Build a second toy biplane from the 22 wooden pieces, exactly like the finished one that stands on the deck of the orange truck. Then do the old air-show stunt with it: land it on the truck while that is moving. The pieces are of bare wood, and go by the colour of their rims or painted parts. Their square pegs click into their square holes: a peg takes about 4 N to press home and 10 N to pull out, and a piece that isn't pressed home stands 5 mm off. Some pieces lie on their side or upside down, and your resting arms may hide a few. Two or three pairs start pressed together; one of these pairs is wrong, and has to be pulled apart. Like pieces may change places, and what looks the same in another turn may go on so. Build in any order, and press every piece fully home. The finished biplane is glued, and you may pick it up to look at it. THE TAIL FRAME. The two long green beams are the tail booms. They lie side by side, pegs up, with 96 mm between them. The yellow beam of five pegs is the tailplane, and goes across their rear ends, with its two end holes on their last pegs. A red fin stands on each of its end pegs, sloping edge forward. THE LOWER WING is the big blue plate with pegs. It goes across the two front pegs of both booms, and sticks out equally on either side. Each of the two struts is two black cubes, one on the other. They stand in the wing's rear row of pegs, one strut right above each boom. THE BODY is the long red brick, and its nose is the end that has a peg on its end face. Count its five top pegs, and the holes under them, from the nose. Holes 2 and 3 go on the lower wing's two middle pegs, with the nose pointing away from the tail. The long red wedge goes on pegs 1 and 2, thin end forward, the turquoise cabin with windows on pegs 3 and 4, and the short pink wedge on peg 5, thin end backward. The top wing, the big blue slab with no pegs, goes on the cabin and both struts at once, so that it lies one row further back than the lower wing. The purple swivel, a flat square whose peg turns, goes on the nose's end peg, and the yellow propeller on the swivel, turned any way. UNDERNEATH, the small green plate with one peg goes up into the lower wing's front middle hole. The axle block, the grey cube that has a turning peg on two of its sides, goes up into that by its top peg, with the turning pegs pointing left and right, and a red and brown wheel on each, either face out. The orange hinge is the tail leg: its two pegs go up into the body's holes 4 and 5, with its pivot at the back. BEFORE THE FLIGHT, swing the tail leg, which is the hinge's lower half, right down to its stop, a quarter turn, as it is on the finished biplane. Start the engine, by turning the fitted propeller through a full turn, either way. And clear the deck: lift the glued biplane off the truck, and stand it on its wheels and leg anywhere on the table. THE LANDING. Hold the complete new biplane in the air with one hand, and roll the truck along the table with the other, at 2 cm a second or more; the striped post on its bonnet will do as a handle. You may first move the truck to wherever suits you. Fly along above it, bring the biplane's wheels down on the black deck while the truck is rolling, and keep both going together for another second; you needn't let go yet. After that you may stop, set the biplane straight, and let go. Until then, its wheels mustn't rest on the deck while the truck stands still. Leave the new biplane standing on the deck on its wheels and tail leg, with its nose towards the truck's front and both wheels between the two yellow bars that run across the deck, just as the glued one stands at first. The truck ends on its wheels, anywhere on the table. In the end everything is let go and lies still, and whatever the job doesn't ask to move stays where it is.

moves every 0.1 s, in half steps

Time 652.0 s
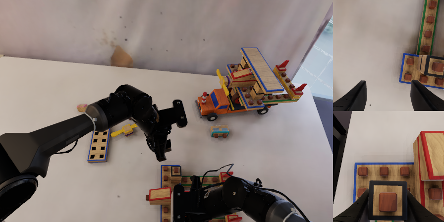C553 R505659286449586501502500600031 L498643333531594511516506401049

R501506496
R501504496
hold
hold
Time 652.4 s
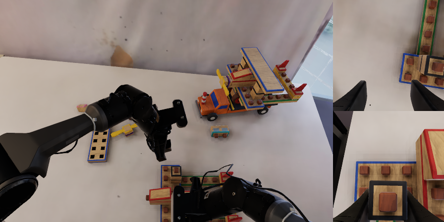C553 R505659285449586500501500600031 L498643333531594511516506401049

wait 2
R498502500
R498506498498498500490
R498508498
R500508498
R500506500
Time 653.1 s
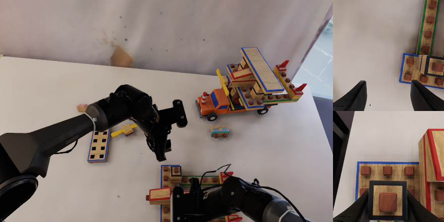C553 R505660285449586499500501600031 L498643333531594511516506401049

R500506502
R500506502
R500506502
R500506500
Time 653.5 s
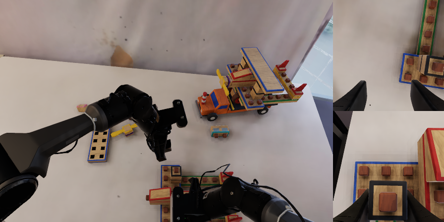C553 R505661285449586500500501600031 L498643333531594511516506401049

R502506500
R502506500
R504506497
R504506497
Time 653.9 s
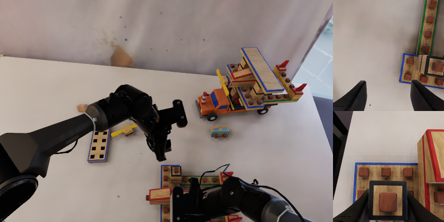C553 R505661285449586500500500600031 L498643333531594511516506401049

R504506497
R504506497
R504506497
R504506497
R504506497
R502494498
R500480498
R502484498
R502486498
R498488502
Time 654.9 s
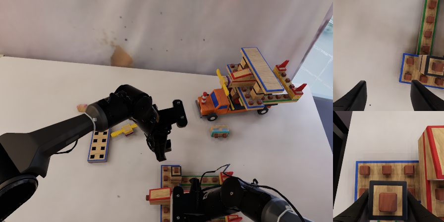C553 R505661285450587499502502600031 L498643333531594511516506401049

R498490502
R498490502
R498490502
R498490502
R498488502
R498490502
R498490502
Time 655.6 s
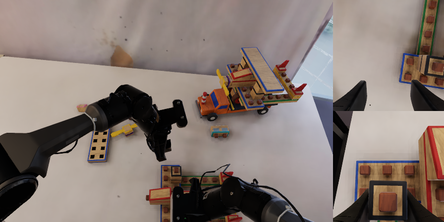C553 R505661285450587499501502600031 L498643333531594511516506401049

R496490503
R496492503
R496492503
R498494502
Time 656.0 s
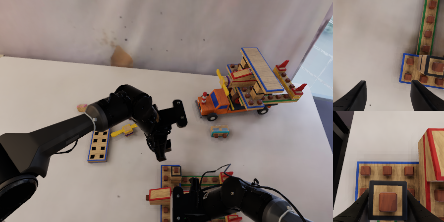C553 R505660285450586499500501600031 L498643333531594511516506401049

R498498502
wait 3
R502502500
R504502499
R502504500
R502506498
R502508498
R502510498
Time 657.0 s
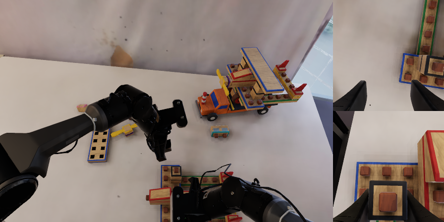C553 R505660285449586499499500600031 L498643333531594511516506401049

R502512498
R502512498
R502514498
R502516498
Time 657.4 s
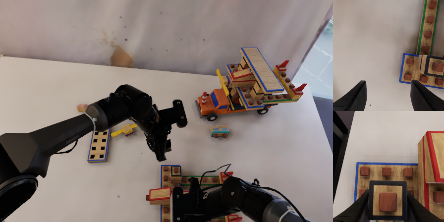C553 R505660285449586500499500600031 L498643333531594511516506401049

R504516497
R504514497
R504512497
R502510498
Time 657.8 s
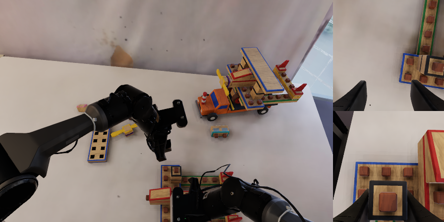C553 R505661285449586500499500600031 L498643333531594511516506401049

R504510497
R502508498
R502508498
R504506497
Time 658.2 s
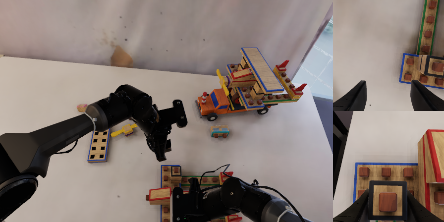C553 R505661285449586500500500600031 L498643333531594511516506401049

R504506497
R503506495
R503506495
R502494498
R500480498498500500490
R502484500498502498490
R502486500
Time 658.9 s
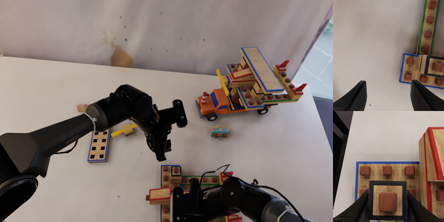C553 R505661285449586499501502600031 L498643333531594511516506401049

R500488502
R497490505
R497488505
R496488503
R497488505
R499488504
R499488504
R496490503
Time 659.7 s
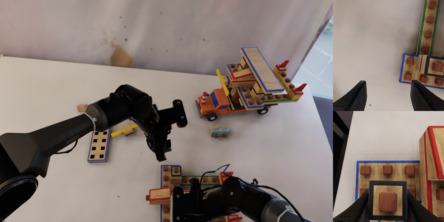C553 R505661285450587499501502600031 L498643333531594511516506401049

R496490503
R497492505
R498494502
R498496502
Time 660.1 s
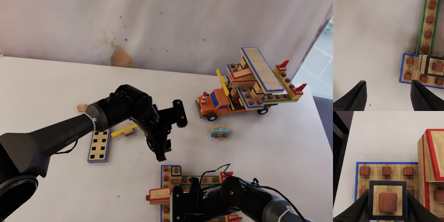C553 R505660285450586499501501600031 L498643333531594511516506401049

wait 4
R502504498
R504506497502500498490
R504508497
R504510497
R504510497
R504512497
R504514497
R502514498
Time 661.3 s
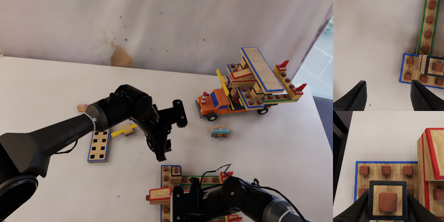C553 R505661285450587500501501600031 L498643333531594511516506401049

R502514498
R502512498
R501512496
R501512496
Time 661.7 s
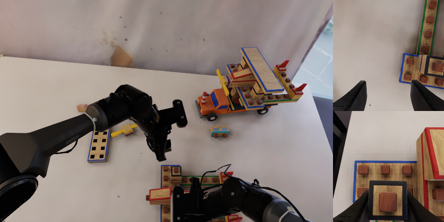C553 R505661285450587500501500600031 L498643333531594511516506401049

R501512496
R500510498
R500506498
R502506498
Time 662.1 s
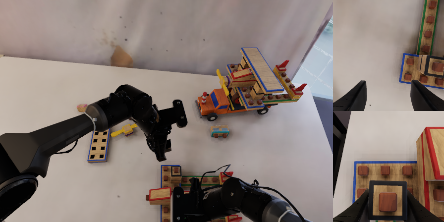C553 R505661285449586501501500600031 L498643333531594511516506401049

R502506498
R502506498
R501502496
R501498494498498500490
R503500492
R502500488
R499500492
R493502493
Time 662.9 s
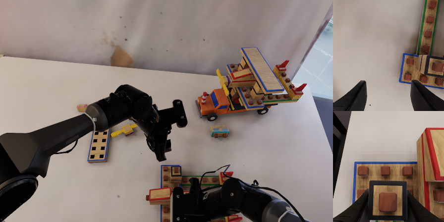C553 R505661285449586501501500600031 L498643333531594511516506401049

R494502501
R497502508
R509502509
R517502508
